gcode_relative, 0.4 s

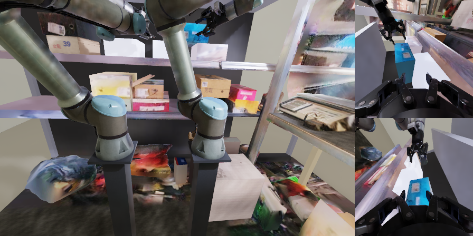R 393 -188 173, 59 73 -34, 37 13 92, 65. L 405 44 149, 63 -73 -28, -9 29 -95, 65. Camera -565 -1 -2, 93 -10 -36, -8 -100 5

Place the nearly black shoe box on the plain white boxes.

T1 G91 G1 X1.4 Y24.2 Z1.9 A-0.6 B0.6 C0.2 S71.8
T2 G91 G1 X2.6 Y16.8 Z0.7 A2.7 B-1.2 C-0.1 S71.6
